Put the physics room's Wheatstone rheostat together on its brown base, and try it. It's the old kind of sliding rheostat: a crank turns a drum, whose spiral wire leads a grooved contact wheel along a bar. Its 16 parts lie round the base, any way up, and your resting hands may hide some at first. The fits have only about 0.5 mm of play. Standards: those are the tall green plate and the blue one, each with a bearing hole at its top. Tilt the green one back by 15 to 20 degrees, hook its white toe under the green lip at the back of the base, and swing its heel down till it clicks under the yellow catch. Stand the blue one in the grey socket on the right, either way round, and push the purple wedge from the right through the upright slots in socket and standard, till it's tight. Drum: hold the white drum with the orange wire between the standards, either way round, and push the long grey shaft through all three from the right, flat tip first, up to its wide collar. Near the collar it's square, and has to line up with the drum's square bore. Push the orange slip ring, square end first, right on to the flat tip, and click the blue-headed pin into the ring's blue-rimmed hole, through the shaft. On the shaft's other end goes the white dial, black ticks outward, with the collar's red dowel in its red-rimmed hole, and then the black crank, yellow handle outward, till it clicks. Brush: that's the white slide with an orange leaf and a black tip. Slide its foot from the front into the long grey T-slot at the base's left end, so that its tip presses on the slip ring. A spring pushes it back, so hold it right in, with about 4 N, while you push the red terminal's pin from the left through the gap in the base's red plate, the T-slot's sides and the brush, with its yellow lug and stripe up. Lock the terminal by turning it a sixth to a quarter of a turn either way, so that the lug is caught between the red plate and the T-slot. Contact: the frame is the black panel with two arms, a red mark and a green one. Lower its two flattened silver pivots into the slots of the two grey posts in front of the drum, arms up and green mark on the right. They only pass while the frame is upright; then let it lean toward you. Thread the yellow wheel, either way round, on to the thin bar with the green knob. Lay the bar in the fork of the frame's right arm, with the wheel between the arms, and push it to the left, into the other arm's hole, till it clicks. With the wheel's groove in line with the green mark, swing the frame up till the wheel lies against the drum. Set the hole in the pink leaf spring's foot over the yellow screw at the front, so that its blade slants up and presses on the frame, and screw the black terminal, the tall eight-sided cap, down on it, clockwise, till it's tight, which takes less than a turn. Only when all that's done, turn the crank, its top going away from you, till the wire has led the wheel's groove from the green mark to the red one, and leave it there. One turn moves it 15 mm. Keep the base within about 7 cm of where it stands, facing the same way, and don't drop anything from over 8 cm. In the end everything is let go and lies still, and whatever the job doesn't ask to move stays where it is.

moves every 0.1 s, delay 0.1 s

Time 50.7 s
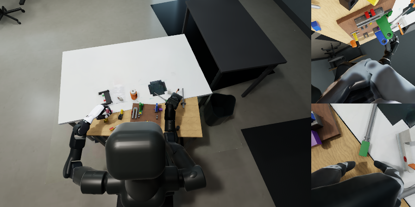C562 R536769404474596511543502590032e527744317 L431740362593536500516459590000e384750273

R492498502
R496499501
hold
hold
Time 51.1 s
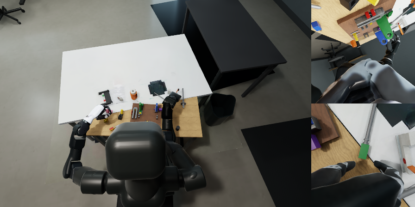C562 R534769404474596510543502590032e524742318 L431740362593536500516459590000e384750273

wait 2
R497507501499500497496
R495513502498500494500
R491519502497500496500
R490520502e485495498
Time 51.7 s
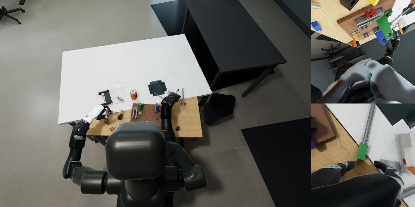C562 R533773405480598509543501590032e522742318 L430740362593536500516459590000e384750273

R491518501
R491516500
R493512500
R496510500500499501500e490497499
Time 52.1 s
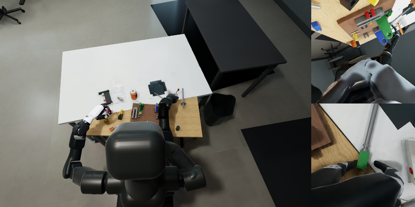C562 R531778406481598508543501590032e519740318 L430740362593536500516459590000e384750273

R498506500e491497499
R495503499
R495500500
R498501500
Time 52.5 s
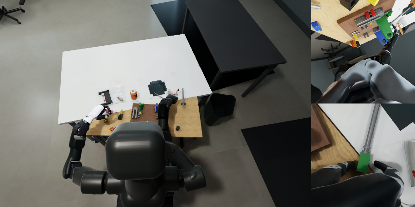C562 R530780406479597509543501590032e517740317 L430740362593536500516459590000e384750273

hold
hold
R500500499500500500469
R500500500500500500469
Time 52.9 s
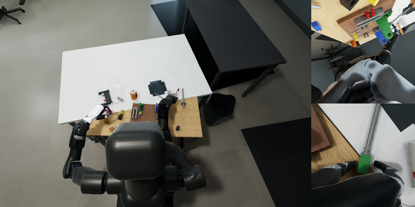C562 R530780406479597509543501590017e517740317 L430740362593536500516459590000e384750273

R499501499499500500488
R500501500499500500488
R500500500500500500488
hold
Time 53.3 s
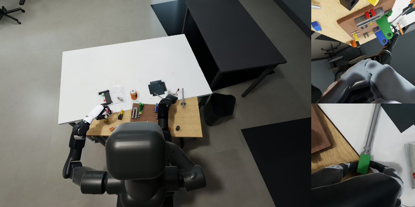C562 R530780406479597508543501590017e517740317 L430740362593536500516459590000e384750273

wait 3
R501490500
R500481500
R500468507504499501490
R498459514508497502490
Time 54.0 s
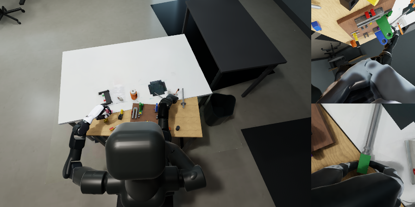C562 R531775406478597508543502590017e517739318 L430740362593536500516459590000e384750273

R495451524516492502490
R492448530521487503490e502497503
R490451526521483502490
R487455521520482502490
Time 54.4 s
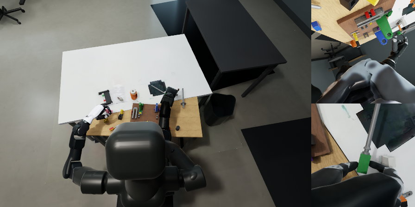C562 R525757415470592525527482595017e517738319 L430740362593536500516459590000e384750273

R486463512516480499490
R486470504512478496490
R499476499506479488490e538506507
R513479498502481482490e549502512
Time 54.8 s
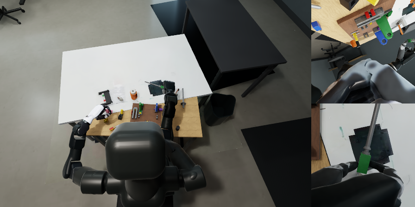C562 R516743417463588531496465594017e524738321 L430740362593536500516459590000e384750273

R539478501500487475490
R555475504500492473490
R558469506501494473490e560479519
R557465506501494473490e563475517
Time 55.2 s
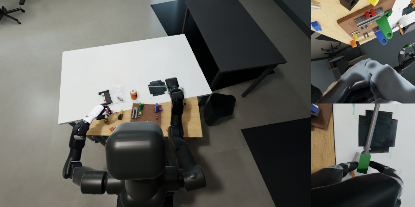C562 R528737417487596525469472591017e541736326 L430740362593536500516459590000e384750273

R558476502500493472490
R555484498498490474490
R537508487494484481490e569481494
R528526478490482486490
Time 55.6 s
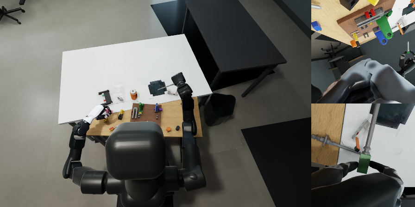C562 R541732415511597524445486583017e562728329 L430740362593536500516459590000e384750273

R526543468487483492490
R522553461485484497490
R517555455484487503490
R516553452483490506490
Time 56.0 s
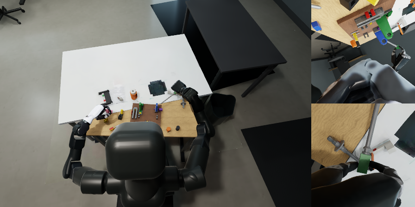C562 R543750401508599508426501567017e583724323 L430740362593536500516459590000e384750273

R513549451483493509490
R511546451483496511490
R511539460487499510490
R510534468490500507490e520496482
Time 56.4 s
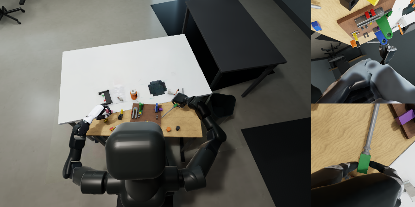C562 R544765383492599487420501560017e595723315 L430740362593536500516459590000e384750273

R507528481494500504490
R507524491497501500490
R505513497
R501506498e501497500
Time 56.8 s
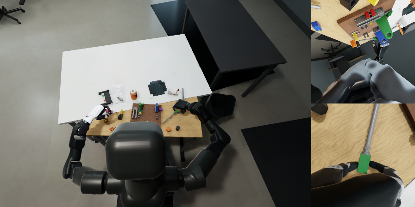C562 R545774378488598481420502560017e598723311 L430740362593536500516459590000e384750273

R500501500e501496501
hold
R502498502
R501498501
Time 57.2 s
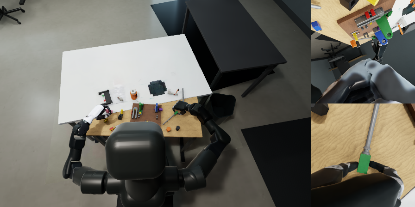C562 R545775377489597480419503559017e599723311 L430740362593536500516459590000e384750273

hold
hold
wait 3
R501505501501501501490
R501510503502502502490
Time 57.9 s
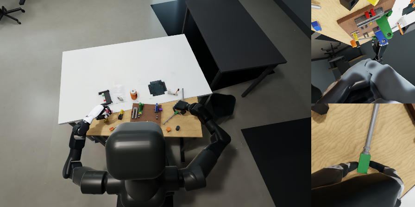C562 R545775378488597481420502560017e599723311 L430740362593536500516459590000e384750273

R501512502502502502490
R500513499501501502490e503496500
R498511498e504492502
R502509499501501500490
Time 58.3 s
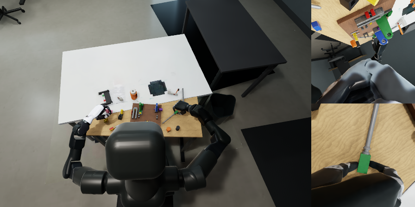C562 R545780378485597483421498561017e599723311 L430740362593536500516459590000e384750273

R504501503
R502501500
R501502499
hold
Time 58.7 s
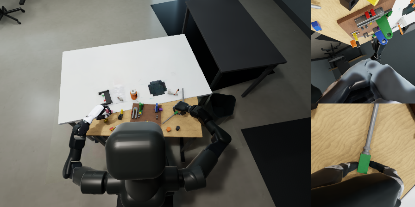C562 R545779379484598485422496562017e599722311 L430740362593536500516459590000e384750273

hold
R500501500500500500528 L503511493500504509529
R501500501500500500528 L506522486499509517529
R501500500500500500518 L507532480498510523520
R502500498500500500505e504490502 L505536479497509525505
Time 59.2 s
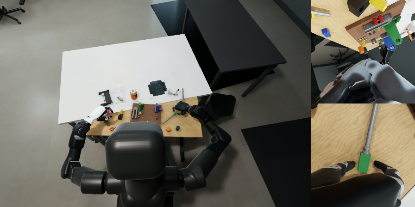C562 R546779379484598485422496562034e600721311 L432747358585552493530464588023e382748272

R501494498e507484503 L506538477497507526500
R504488499 L507541476496506526500
R502477503 L512537476496504525500
R501473503 L517533477497503525500
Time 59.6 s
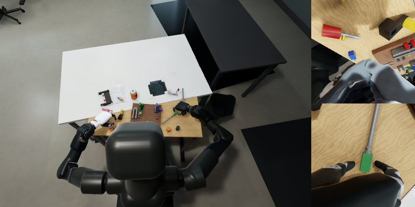C562 R546776379483597485422496563034e602717311 L434763350560579484546483587023e380746272

R501465499 L526520480500503524500
R500458497501501500500e514471498 L533511482501503523500
R500449488e520466491 L538502487503502518500
R501444479503500500500 L539499489505502512500e540526519
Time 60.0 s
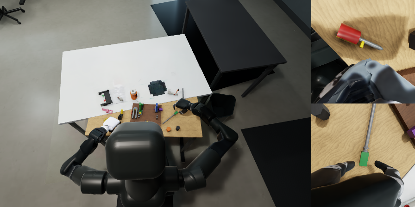C562 R545764377482597485423496564034e606711310 L440771343532593482548500588023e384749275

R502451473 L530504493504502505500e535526504
R503459472 L523512494
R504471475500500498500 L512511495
R502477478500499497500 L504506497
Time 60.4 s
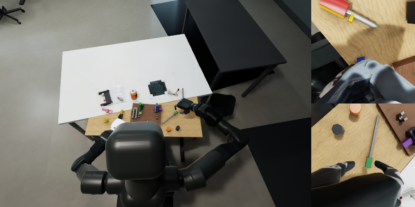C562 R545747366482597486423494563034e613700304 L449773341524596486550500587023e393756278

R502484484 L502501499
R501487487 Le509507497
R501493493 Le509507497
R501497497 L502501500
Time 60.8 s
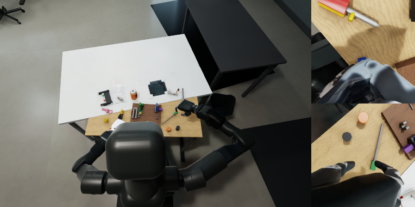C562 R545742361484598487422496563034e616696301 L450773341524596486550500586023e395757277

hold
hold
hold
hold
hold
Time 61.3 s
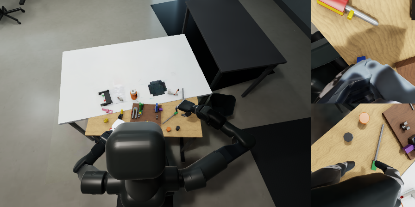C562 R545742361484598486422496563034e616696301 L450774341524596486550500587023e396758276

hold
hold
L501503500500499500500
L501506499
L502506498499499500500
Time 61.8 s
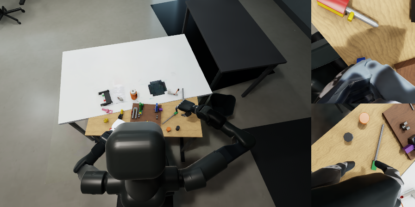C562 R545742361484598486422496563034e616695301 L450775341524596486549500587023e396758276

L503506498
L505506498
L504506498
L504506498e508506493
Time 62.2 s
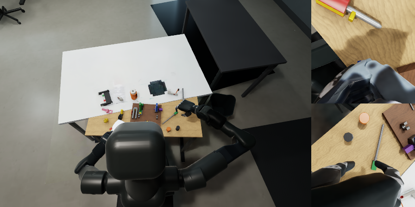C562 R545742361484598486422496563034e616695301 L450777341524596485548501588023e398760275

L504506498e508507492
L504505498
L504504499
L503504500
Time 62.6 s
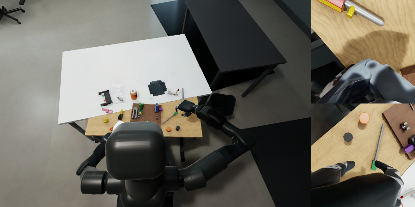C562 R545742361484598486422496563034e616695301 L451779340524596485548502588023e400761273

L503503499
L502501499
L500500500
hold
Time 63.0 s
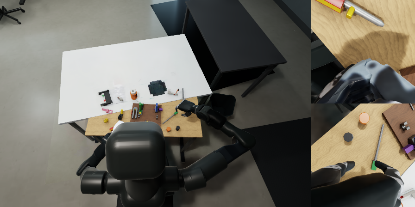C562 R545742361484598486422496563034e616695301 L451779340524596486548501588024e400761272

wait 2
L501501500500500500474
L501500500500500500474
L500500500500500500491
L500500500500500500491
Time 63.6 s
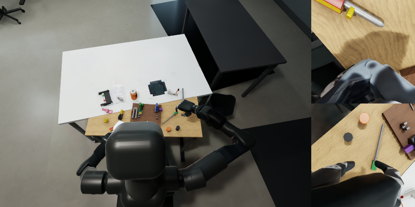C562 R545742361484598486422496563034e616695301 L451779340524596486548501588015e400761273

L500500500500500500491
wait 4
L498491501
L496482502
L493470509503499500491
L490461519507497501491
L487456533513491501491
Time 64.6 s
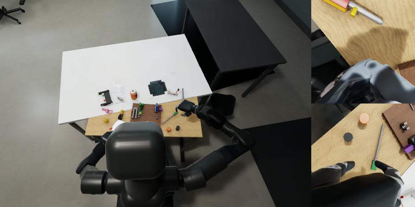C562 R545742361484598486422496563034e616695301 L449772342524596487547501588015e399760277

L485453544519486501491
L480457543519482502491
L478463537517480501491e530509515
L476472527513480501491e535513508
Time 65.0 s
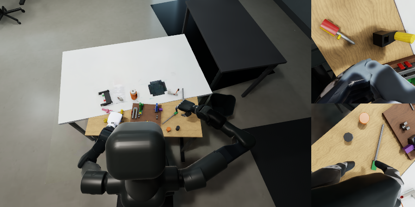C562 R545742361484598486422496563034e616695301 L440756358518597516526479594015e403759284

L477482518508480500491
L479491509504483499491
L480494505502484499491
L475502497499480499491e575519497
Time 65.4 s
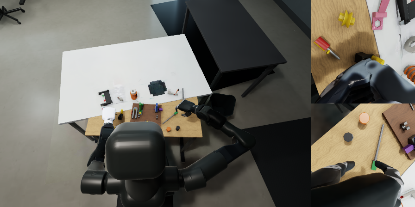C562 R545742361484598486422496563034e616695301 L428749364508595529503471596015e418764286

L474510490496476497491
L477520481491475496491
L479525475488477497491
L489532470486480495491e554498495
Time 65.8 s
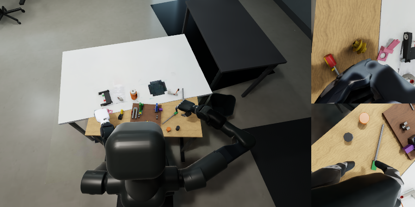C562 R545742361484598486422496563034e616695301 L416754358498597522474478594015e439767286

L493535467484482496491
L498535471486487496491
L503533477489492495491
L501528486493496497491
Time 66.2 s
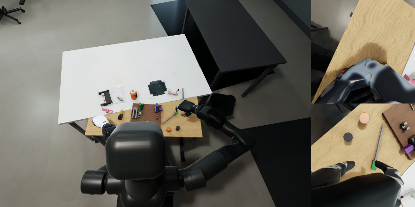C562 R545742361484598486422496563034e616695301 L412765348498600505454495589014e453767284

L499524491496497498491
L499515495
L499507496
L499502497
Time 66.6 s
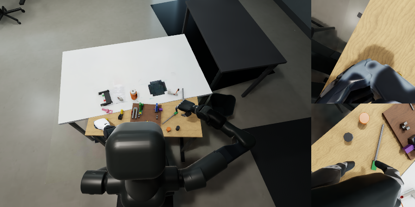C562 R545742361484598486422496563034e616695301 L413773346501600499452501588014e455768280

L499500498
L498500498
L498500498
hold
hold
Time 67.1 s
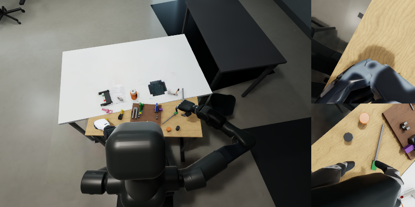C562 R545742361484598486422496563034e616695301 L413773345501600499452501588014e455768280

hold
L500506500
L500512500
L500514500
L501513499e493504491
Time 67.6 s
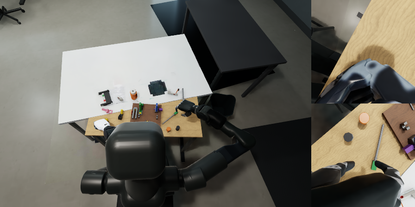C562 R545742361484598486422496563034e616695301 L412776346501600500451501587014e455769278

L501510500e492504492
L500508500499502501491
L499505499
hold
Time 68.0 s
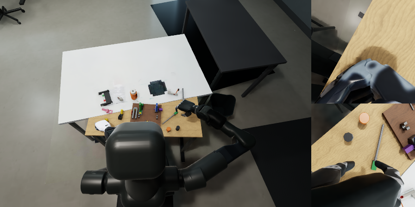C562 R545742361484598486422496563034e616695301 L413779345501600499451501587014e454769276

hold
hold
hold
hold
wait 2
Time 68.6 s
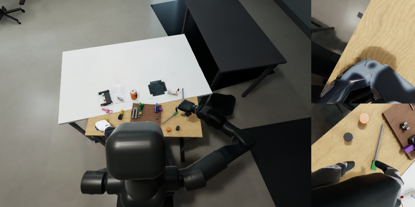C562 R545742361484598486422496563034e616696301 L413779345501600500452501588014e454770276

R502512506505498495488 L500501500500500500528
R503525512510497491488 L500501500500500500528
R502531516514494489494 L501500498499500500517
R501534517515491487500 L501498498500500500505
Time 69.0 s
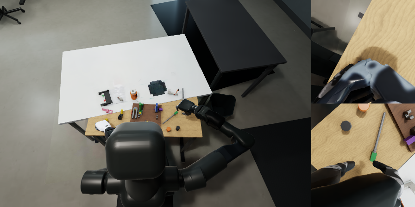C562 R548747367496600502420496559029e615698302 L413779345501600499452501588031e454770276

R504527521515489486500 L501492499
R505521524515487486500 L501486499
R506515529514486485500 L501477501
R506513531512486484500 L501470504
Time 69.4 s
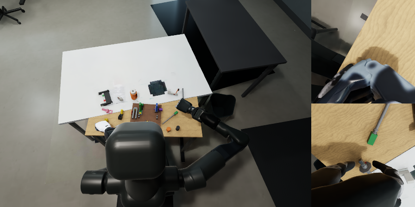C562 R552755377515596526411501545029e612702306 L413777343501600496452504588032e454769277

R503512533511484483500 L493468517510505501500
R501511534511483483500 L488470528517509501500
R501513532508483482500 L484476532519512501500
R502515531506483482500e478487529 L480482531519513500500e449507493
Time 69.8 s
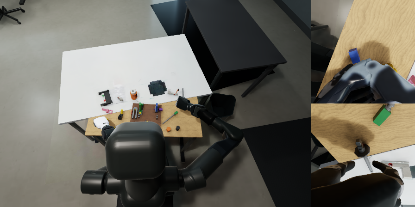C562 R555761390529584545405519527029e606703313 L412767353503599514464488592032e448769280

R503516530505483481500e476484531 L483486527518514497500e443507487
R506513532505483479500 L481491521516514497500
R506512530504486482500 L486495516514513492500
R505515526502489484500 L491498513512513487500e457499485
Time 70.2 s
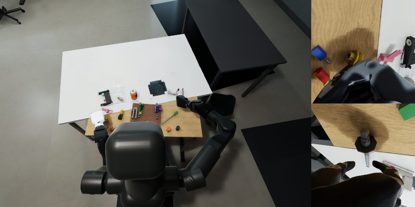C562 R560767401539571559410542509029e598700322 L410762363519591536482467593032e432770276

R503519516499493490500e476497520 L497500509508511484500e459497486
R501519510499497496500e480497516 L497503505505510484500
R498508507 L503503503503510481500
R497501504 L505503502502508479500
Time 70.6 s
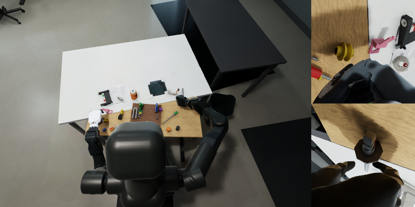C562 R562774405543567560414551504029e592699327 L412762366550578539488462592032e421770272

R496500501 L508501501501507479500e484497497
R498501500e494491506 L511499501500507478500e485496498
R498502500e493489507 L511497499499507479500
R498499501 L514494499498507478500
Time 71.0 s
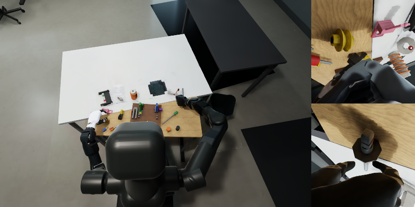C562 R562775405543568560414551503029e590698328 L418762366576557533486465593032e418769271

R497497502 L519487499498506477500
L523481500498505477500
R501502499 L527469500499499480500
R500502499e494492505 L530460499500494484500
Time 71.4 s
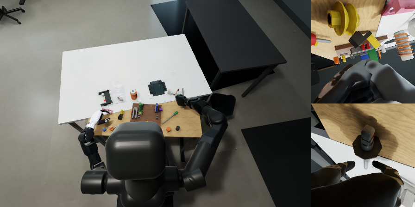C562 R562774406542567561414551503029e589696329 L424757364591532527480475595032e420769273

Re494491505 L524458497503490491500
L516462496503489495500
R499498501 L509470495503490497500
L506475496504492498500e530499513
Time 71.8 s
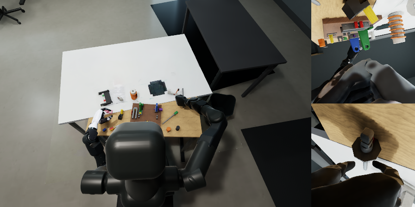C562 R561774405542567561414551503029e588695330 L429744363588523541464476590032e429770277

R502501499 L504485498503496499500e524499511
Re497495503 L505490501502499498500
L504495501
L501496501
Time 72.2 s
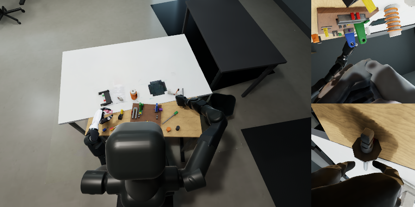C562 R562774405542568560414551503029e588694330 L430741363587521544461475589032e435770279

L501497501
L500497501
L500498500
hold
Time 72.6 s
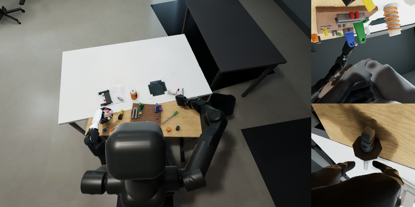C562 R562774405542567561414551503029e587694331 L430740363587521545461475589032e435770279

hold
hold
R502507503
R504513507
